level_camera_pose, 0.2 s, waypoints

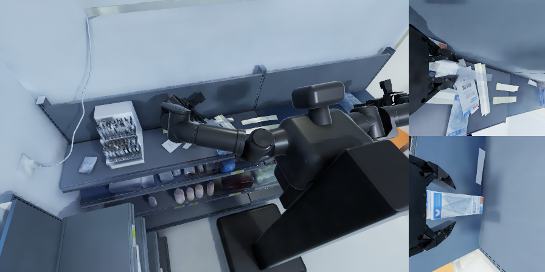R 1013 957 985, -17 74 64, 96 -3 29, 92. L -6 989 871, 50 82 28, 44 4 -90, 38. Camera 1027, 0 80 60, 100 0 0
R753739496483574564596497529092 L498747468550582528544504410038

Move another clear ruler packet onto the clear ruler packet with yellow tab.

R753738496483574564595497529103 L498747467550582528544504410019
